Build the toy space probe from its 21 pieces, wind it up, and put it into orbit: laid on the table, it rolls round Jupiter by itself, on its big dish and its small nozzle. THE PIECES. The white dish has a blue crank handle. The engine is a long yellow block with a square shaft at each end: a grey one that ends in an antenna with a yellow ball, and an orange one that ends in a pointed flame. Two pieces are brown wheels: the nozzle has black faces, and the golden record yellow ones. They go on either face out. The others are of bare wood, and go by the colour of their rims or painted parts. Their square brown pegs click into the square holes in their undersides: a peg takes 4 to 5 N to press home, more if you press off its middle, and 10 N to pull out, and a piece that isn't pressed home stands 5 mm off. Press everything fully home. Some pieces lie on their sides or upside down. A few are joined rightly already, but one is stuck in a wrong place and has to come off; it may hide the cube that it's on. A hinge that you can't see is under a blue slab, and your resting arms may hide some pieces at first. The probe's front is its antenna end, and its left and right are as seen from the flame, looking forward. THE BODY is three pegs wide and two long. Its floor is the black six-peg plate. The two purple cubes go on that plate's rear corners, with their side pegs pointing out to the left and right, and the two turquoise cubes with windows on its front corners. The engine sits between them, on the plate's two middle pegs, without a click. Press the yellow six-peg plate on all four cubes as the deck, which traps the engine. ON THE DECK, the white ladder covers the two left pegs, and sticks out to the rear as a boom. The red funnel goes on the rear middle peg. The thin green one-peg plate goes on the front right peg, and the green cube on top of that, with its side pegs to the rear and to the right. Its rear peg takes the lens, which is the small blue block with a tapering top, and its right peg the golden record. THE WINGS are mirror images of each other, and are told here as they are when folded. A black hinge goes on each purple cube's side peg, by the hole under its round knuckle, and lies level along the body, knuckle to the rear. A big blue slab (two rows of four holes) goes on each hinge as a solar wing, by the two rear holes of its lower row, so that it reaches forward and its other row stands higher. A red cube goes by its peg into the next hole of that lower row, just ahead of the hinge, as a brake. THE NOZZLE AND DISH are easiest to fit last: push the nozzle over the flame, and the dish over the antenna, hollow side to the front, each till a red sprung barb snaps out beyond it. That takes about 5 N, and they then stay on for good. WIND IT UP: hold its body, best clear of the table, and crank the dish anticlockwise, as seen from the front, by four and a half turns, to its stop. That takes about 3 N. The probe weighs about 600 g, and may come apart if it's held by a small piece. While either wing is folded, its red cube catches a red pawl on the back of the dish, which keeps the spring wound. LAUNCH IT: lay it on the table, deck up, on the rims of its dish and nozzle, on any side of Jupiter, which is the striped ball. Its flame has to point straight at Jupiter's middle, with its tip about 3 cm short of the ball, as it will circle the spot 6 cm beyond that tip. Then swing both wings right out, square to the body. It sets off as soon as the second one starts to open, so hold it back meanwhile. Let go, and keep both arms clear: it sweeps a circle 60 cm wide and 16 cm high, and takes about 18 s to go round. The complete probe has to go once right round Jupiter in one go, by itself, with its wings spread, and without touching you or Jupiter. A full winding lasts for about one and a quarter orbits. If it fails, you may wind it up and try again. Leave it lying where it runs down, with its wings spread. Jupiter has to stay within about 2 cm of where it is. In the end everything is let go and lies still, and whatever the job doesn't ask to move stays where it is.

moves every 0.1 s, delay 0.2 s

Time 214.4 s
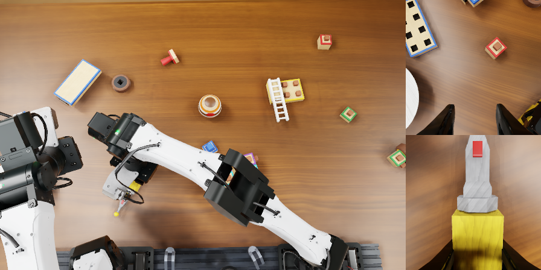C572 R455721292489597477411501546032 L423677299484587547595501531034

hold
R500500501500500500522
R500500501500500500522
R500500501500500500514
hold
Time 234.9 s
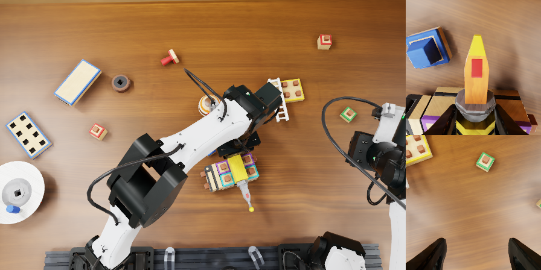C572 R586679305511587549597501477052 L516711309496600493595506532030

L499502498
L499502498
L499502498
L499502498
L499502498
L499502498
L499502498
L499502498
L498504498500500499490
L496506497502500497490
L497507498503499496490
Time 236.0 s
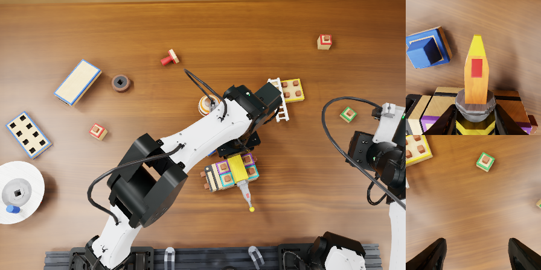C572 R586679305511587549597501477052 L516712308496600493594506533030

L497503498503499496490
L497503496
L498500497500500498490
L498503497
L498505497498500500490
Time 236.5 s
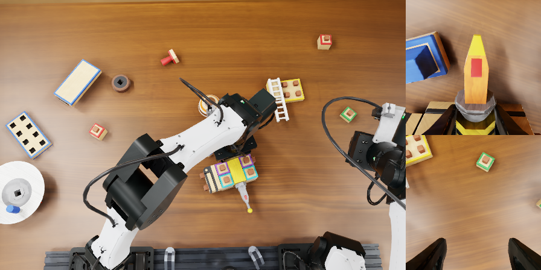C572 R586679305511587549597501477052 L515716308499600496594502533030

L500502499499500499490
L503499502500500498490
L503499502
L503500502
L503500502
L503500502
L503500502
L503500502
L502500502
L502499502
L502500502
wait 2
L501500501500501500523
L501499501500501500523
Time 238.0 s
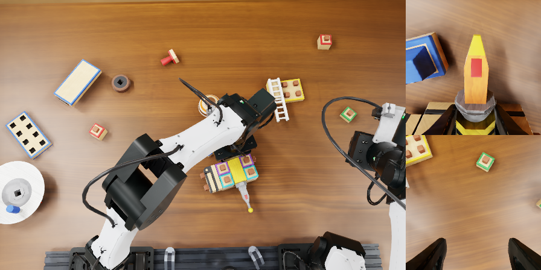C572 R586679305511587549597501477052 L516716309500600496594502534030

L499499500500501501514
L499497500
L499497500
L500497500
R498496509498505505500 L501482502501500499500
R496492519496510510500 L502467502502500498500
R497490519497510509500 L504469504503500497500
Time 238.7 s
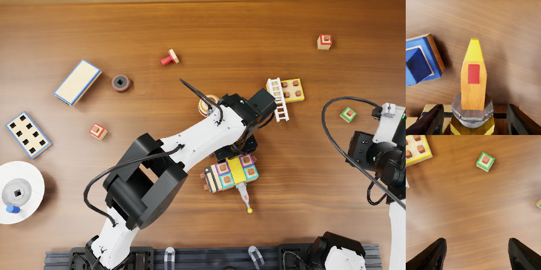C572 R586679306511587548597501477052 L516716308500600495594502534051

R496491521498512509500 L497464509505500495500
R494490521497514510500 L488458512505500495500
R494489522498513509500 L486457514505500495500
R494493521497514509506 L480461518507501494500
R493494521497515509506 L473468517508502494500
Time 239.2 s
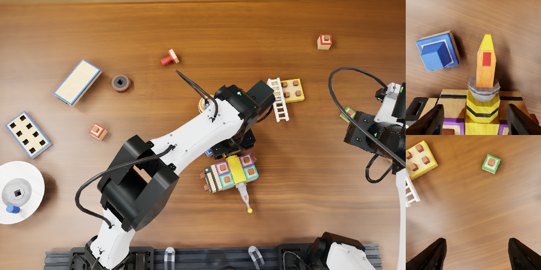C572 R585677314506591541593510464052 L512707311500600495594502535051

R492495524496515509500 L464472515507502495500
R495496516497512506500 L472481507504502497500
R495497516497512506500 L472484505504502498500
R494497518497513506500 L469486504505503498500
R492498524496514506500 L461482506506502498500
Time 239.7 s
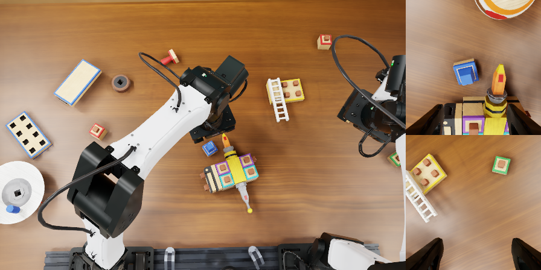C572 R582676321502594535585517450058 L502698317506600502594494535051

R494500517497511505500 L471483504505502498500
R494501517496512504505 L471483502506502499500
R493501519496514505505 L467486500506503499500
R491503524495515505500 L458484502507502499500
R494503516496512504500 L469486501506502500500
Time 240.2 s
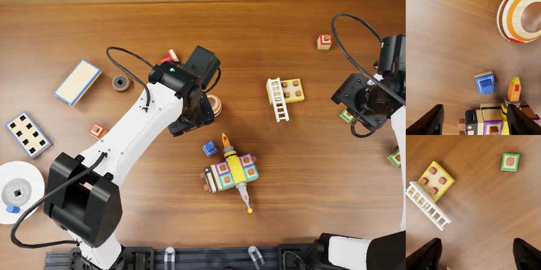C572 R578677329500595530576520438062 L489693320508599508593490534051

R493504516496513503500 L471487498506503500500
R492505518495514503500 L467489496506503501500
R489508524494515504500 L457486496507502501500
R493508516495512502500 L469488496506502501500
R493508516496512502506 L470489493507503501500
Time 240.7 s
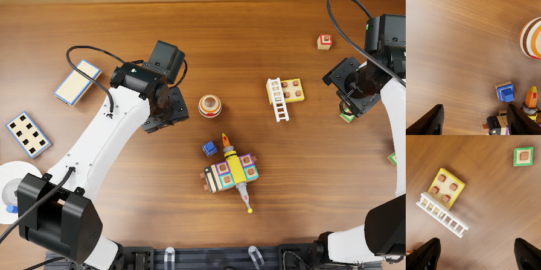C572 R574680337498597523565519426062 L474688322509598515593486534051

R491508517495514502506 L467491491507503502500
R488511522494515502500 L458489489507502503500
R491511515495512501500 L471490491506503502500
R491513514495513501500 L471491489506503503500
R490513515495514500500 L468494486507503504500
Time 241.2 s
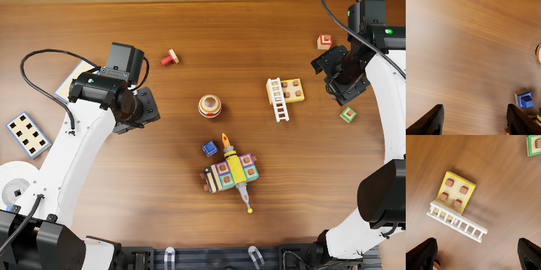C572 R570684344497598517553516417067 L461683321508597524593484533051

R487516519494515500500 L460492483508502505500
R490515513494512500500 L471493486506502504500
R490516512494513500500 L472494484506503505500
R489517514494514499500 L469498481506503506500
R485521517494516499500 L462497477507502507500
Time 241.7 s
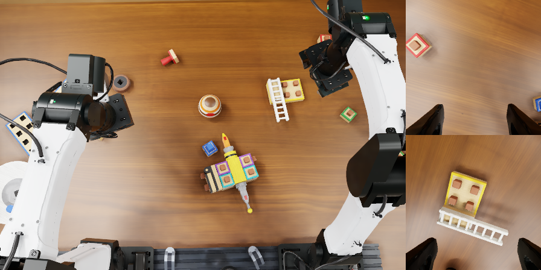C572 R565690349496599511540512409067 L448679317504595532594485532051

R489519511495512499500 L474496483506502506500
R489520509494513499500 L476498480505503507500
R489519510495513498500 L474501478505502508500
R487522511495513498500 L471501475505501509500
R488523507494512498500 L475500479505502508500
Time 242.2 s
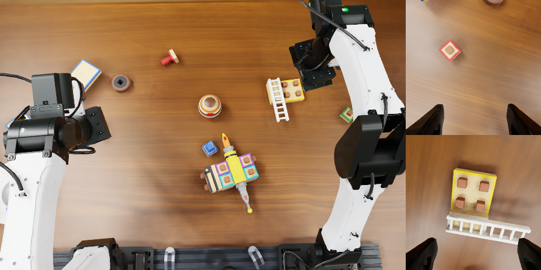C572 R559696354497600506526507404067 L435677310497592540594489532051

R494519504496509498500 L480502481503502508500
R499515503497506498500 L485504483502502507500
R501513501498504497500 L488505485502502506500
R500514501498502497500 L490505487502501505500
R501515500498502497500 L492505488501501505500
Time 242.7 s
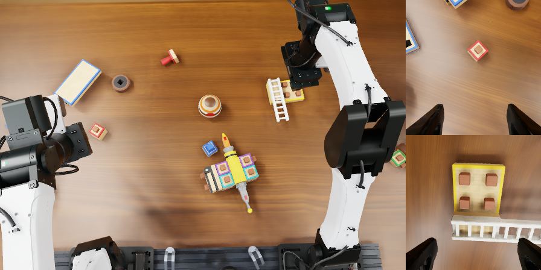C572 R556702356497600502517502401067 L427676303490589545595495531051

R501516498497501498500 L493505489500501504500
R501518496496501498500 L493505490501500504500
R501520495496501497500 L493505490501500504500
R501520494495501497500 L494505490500500503500
R501518493495501497500 L496505492
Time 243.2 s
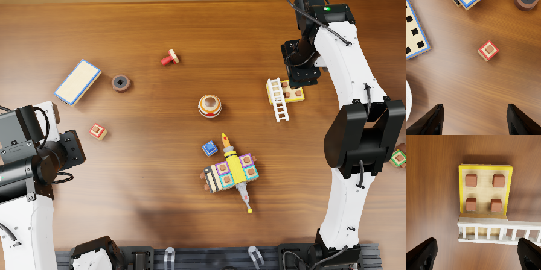C572 R556703358497600505516505401067 L424676300486587547595498531051

R501516494495500497500 L498506494
R501515494496500497500 L500506495
R501514495496500498500 L500506495
R501514494496500498500 L500506495
R501511495496500498500 L500506495
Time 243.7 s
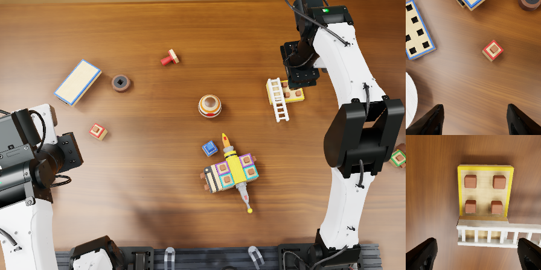C572 R556705357497600504516504401067 L423676300485587547595499531051

R501507497497500498500 L499504496
R501503498 L499502498
R500500500
R500498500
R500498500
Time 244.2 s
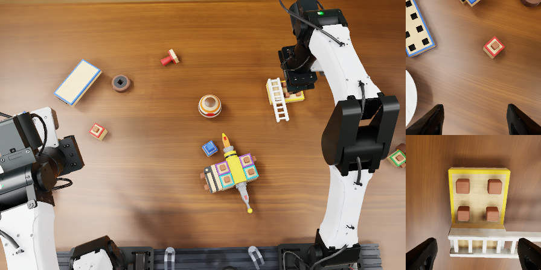C572 R556708356500600500516500401067 L423677299485587547595500531051

R500498500
R500498500
R500498500
R500498501
hold
R500498501
R500498502
R500498502
R502507502501501501500
R505515502501502501500
R507522501
R507525496499503501500
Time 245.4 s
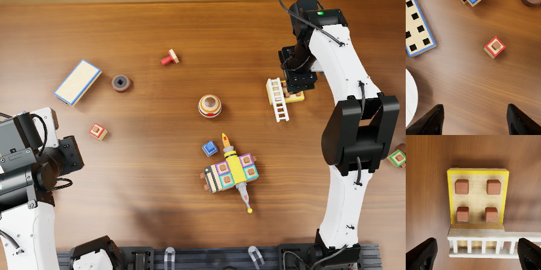C572 R556709357500600502516502401067 L423677298485587547595500531051

R506520496498502501500
R506519494498502502500
R506517497498502502500
R506518495498502502500
R505517496498502502500
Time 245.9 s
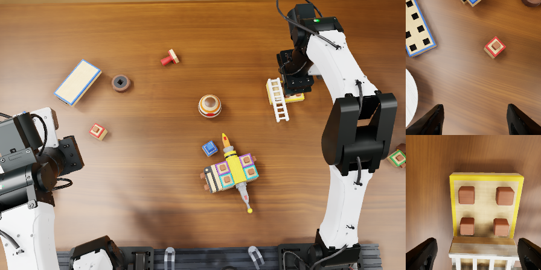C572 R556715357500600503515503401067 L423677298485587547595500531051

R504518495497502502500
R504514495498502502500
R501513495498501501500
R498511494497500500500
R498508495
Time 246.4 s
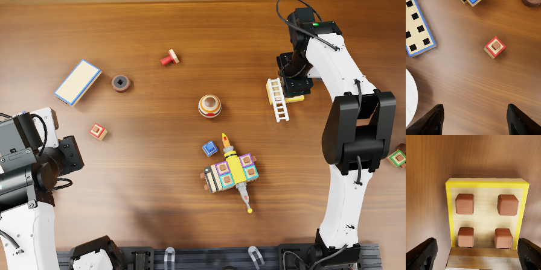C572 R556717357500600503515503401067 L423677298485587547595500531051

R500508496
R501508496
R501508497
R501508496
R501508497
R501506496
R501505497
R501504497
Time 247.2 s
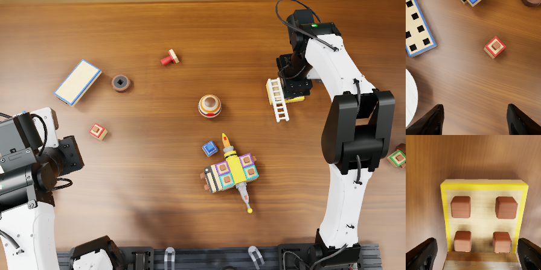C572 R557719357500600502514502401067 L423677298485587547595500531051

R500502498
R500501500
hold
R500500501501500501467
R500499501501500501467
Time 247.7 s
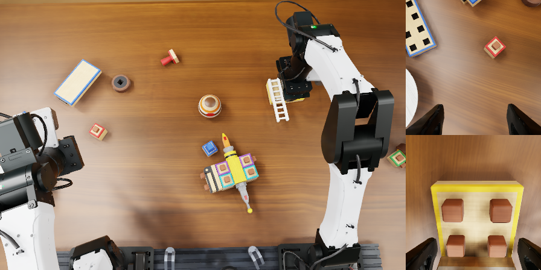C572 R557719356500600500514500401067 L423677298485587547595500531051

R499499500500499500485
R499499500500499500490
R499499500500499500490
R500499500500500500490
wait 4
R502482502502500500490
R504464504504501500490
R497462501504492499490
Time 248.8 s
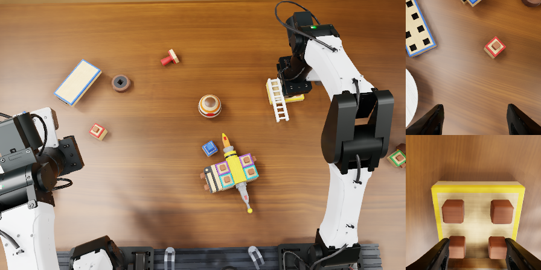C572 R557720356500600500514500401046 L423677298485587547595500531051

R489461502506484499490
R486462500507476499490
R482462499508472499490
R482465498508471499490
R485471494506472499490
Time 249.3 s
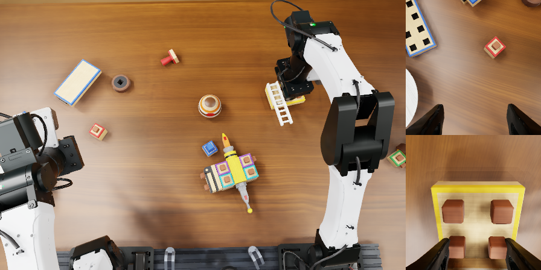C572 R554715352500600497531497405046 L423677298485587547595500531051

R488477491504472499490
R488480490503473499490
R487480490503473499490
R487479489504472500490
R487477488504472500490
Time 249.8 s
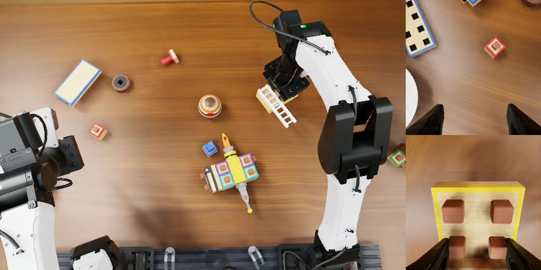C572 R548711349500600498560498420046 L423677298485587547595500531051

R487475489505471500490
R487475489505471500490
R487476488505470500490
R488477488505470499490
R488478488505470499490
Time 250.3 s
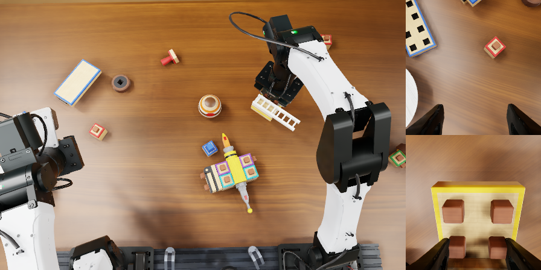C572 R543709344500600498583498445046 L423677298485587547595500531051

R489478487505471499490
R490479487504471499490
R491479487504471499490
R491479488505471499490
R495481491505478499490
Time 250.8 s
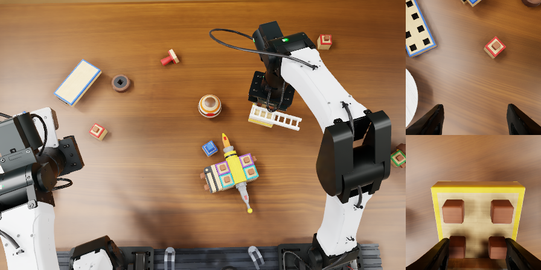C572 R538706338501600498597499477046 L423677298485587547595500531051

R495482492505480499490
R497483492505481499490
R496483492504482499490
R497483495505486500490
R497483496505487500490
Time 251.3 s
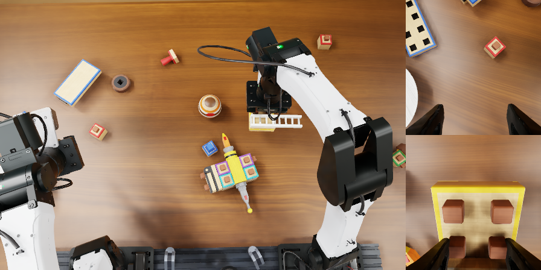C572 R536705334501600497600499502046 L423677298485587547595500531051

R497483494504486500490
R495483493504485500490
R495483493505485500490
R497484495505489500490
R499485497505493500490
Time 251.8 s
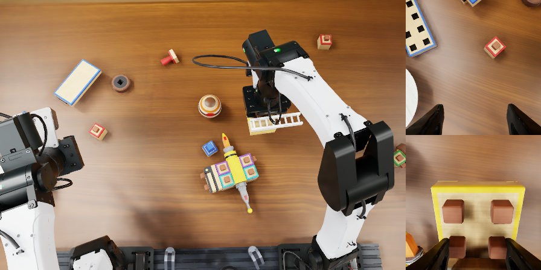C572 R534704332502600497599499517046 L423677298485587547595500531051

R500486500504496500490
R500486500504497500490
R500486501505497500490
R499486502505498500490
R500488500504498500490
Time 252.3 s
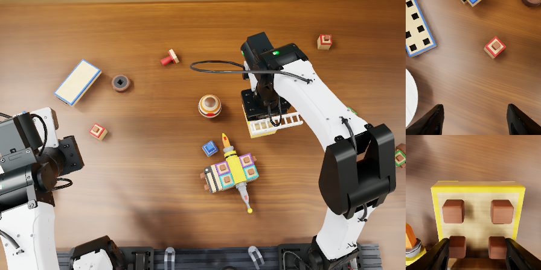C572 R534703331502600498598499522046 L423677298485587547595500531051

R500492500
R501497500
hold
hold
hold
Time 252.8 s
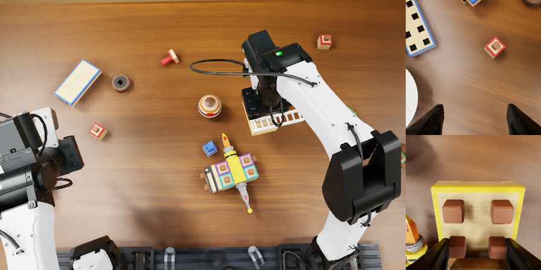C572 R534700331501600502597498524046 L423677298485587547595500531051

R497500494499493500490
R495499489499485499490
R493497485500478499490
R492495485500474499490
R494495485500473499490
R494497486500473499490
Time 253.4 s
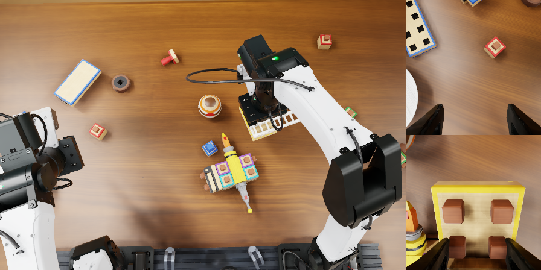C572 R532699327502600501591497541046 L423677298485587547595500531051

R495498485500473499490
R495498485500473499490
R495497485500472499490
R494498486500472499490
R495498486500472499490
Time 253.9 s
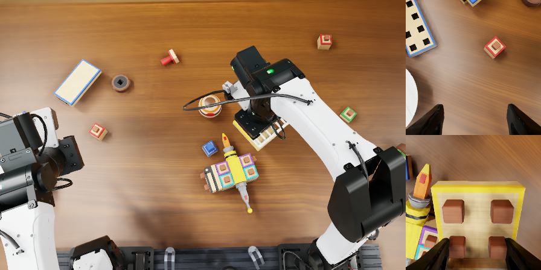C572 R530698320503600502572497569046 L423677298485587547595500531051

R495499486499472499490
R495499486500473499490
R495500485500473499490
R496500485499472499490
R496500486500472500490
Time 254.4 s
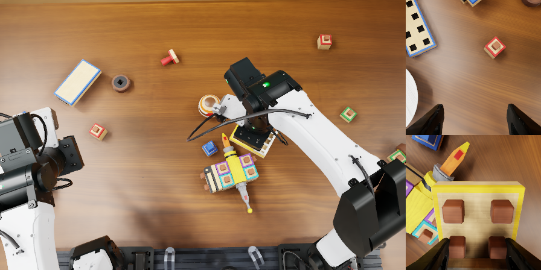C572 R528697314504600502544496590046 L423677298485587547595500531051

R496500487500472500490
R496501486500472500490
R495501487500472500490
R496502487499473499490
R496502487499473499490
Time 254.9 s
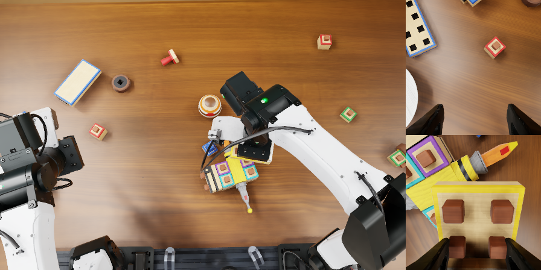C572 R527697307504600503510497599046 L423677298485587547595500531051

R496503487499473499490
R495504486499474500490
R494505488499476501490
R494505491499481501490
R494506495499488501490
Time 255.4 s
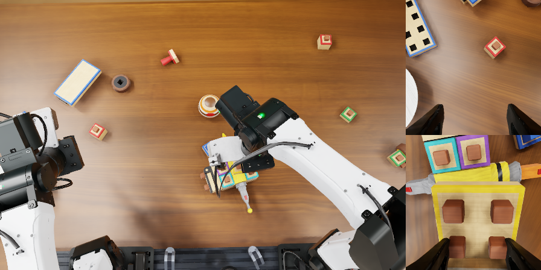C572 R525697301504600503476498597046 L423677298485587547595500531051

R492508497499494502490
R492509498499498502490
R492509497
R491509497497500502490
R493508498497500502490
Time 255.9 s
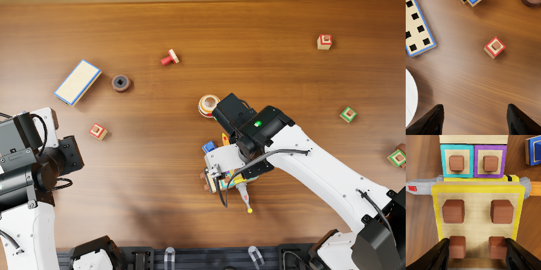C572 R524699299504600504466497594046 L423677298485587547595500531051

R495508498497501502490
R495508498497501501490
R495507498497501501490
R495507498497501501490
R495507498497501501490
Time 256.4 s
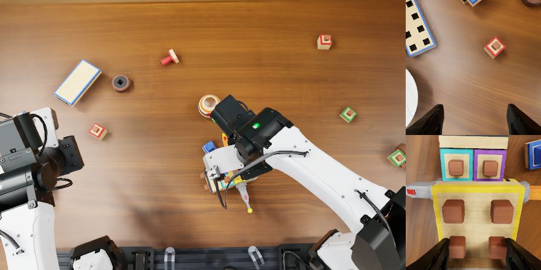C572 R523699300503600505466497594046 L423677298485587547595500531051

R496506498497501501490
R497505498497501501490
R498503498
R499502499
hold
hold
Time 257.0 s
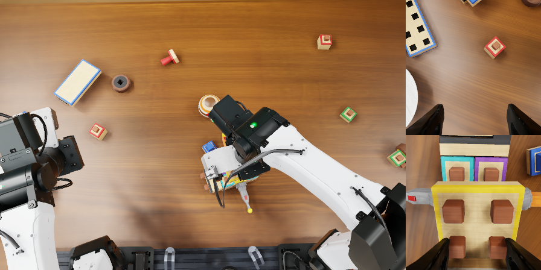C572 R522701299502600502466499594046 L423677298485587547595500531051

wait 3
R499502500
R497504498499501500490
R496506497
R494506496498501501490
R495504496
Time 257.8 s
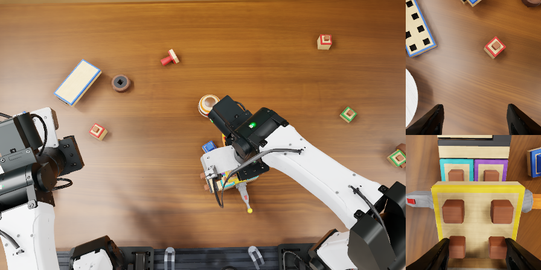C572 R521702299502600501467499594046 L423677298485587547595500531051

R495504496
R495504496498501501490
R496504496
R496503497
R497501498
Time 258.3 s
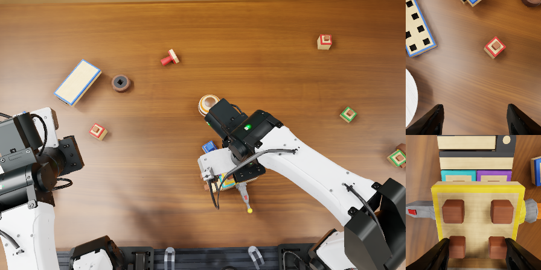C572 R520704298501600499469501595046 L423677298485587547595500531051

R498500498
hold
hold
hold
R498500499
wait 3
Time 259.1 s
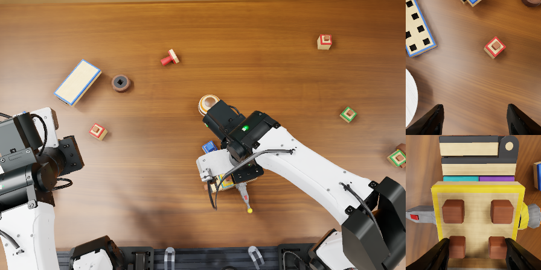C572 R519704297501600499469502595046 L423677298485587547595500531051

hold
R502500502
R504500504500502500490
R505500505
R502500502
R501500501500500500490
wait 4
R502500502
R502500502
R502500502
R501500501
hold
hold
hold
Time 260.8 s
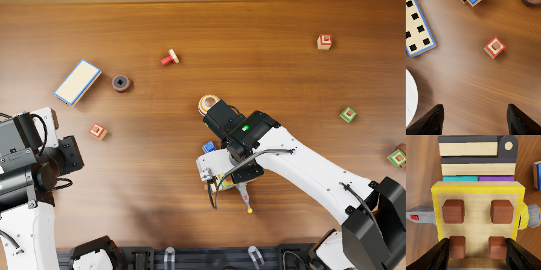C572 R519704297500600499469501595046 L423677298485587547595500531052

hold
R500501499
R500503499499500499490
R501504499
R501505499498500498490
R500504499
R499504501499500499490
R498501502
R497500503501500501490
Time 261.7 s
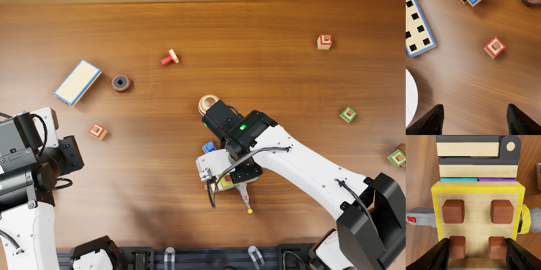C572 R519706297502600497469503595046 L423677298485587547595500531051

R498500502
R500500500500500500490
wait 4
R504510496499500498490
R509519491497500496490
R513525487495500494490
R517532483492500491490
R520535480490500490490
R523537477488500488490
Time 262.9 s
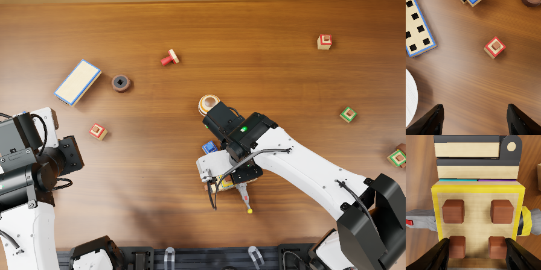C572 R519708297500600498469502595046 L423677298485587547595500531052

R522535478489500488490
R521532479489500489490
R521532479489500489490
R521532479489500489490
R515523485493500492490
R509514491496500495490
R504506497499500498490
R500500501501500500490
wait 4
R500501501501500499523
R501501501500500499523
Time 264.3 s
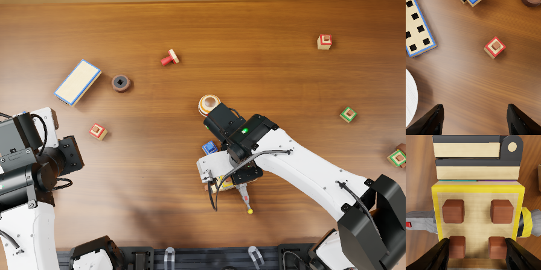C572 R519708297500600499469501595046 L423677298485587547595500531052

R501501500500500499514
hold
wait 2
R501485502502500500500
R501469505503500502500
R505461517503504501500
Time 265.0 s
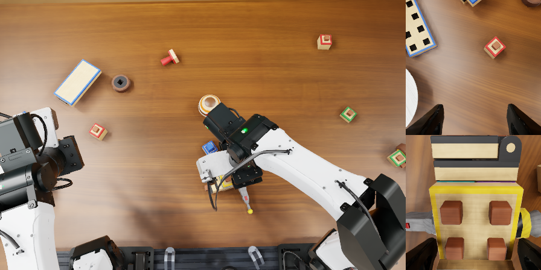C572 R519708297500600498469502595067 L423677298485587547595500531052

R507456531505508502500
R514465539507512502492
R520478540506514501492
R525487539504515499495
R518490530503511499500
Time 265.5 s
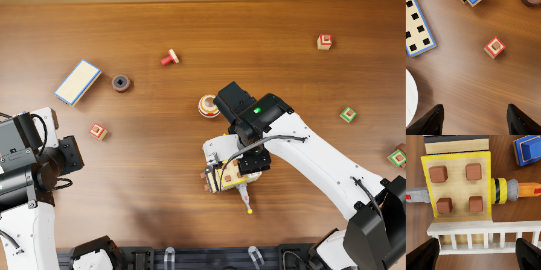C572 R525697305500600499481501598060 L423677298485587547595500531052

R519492529503511499493
R522492530502512500494
R527492534502514500500
R530493533502515501493
R531494531502515501493
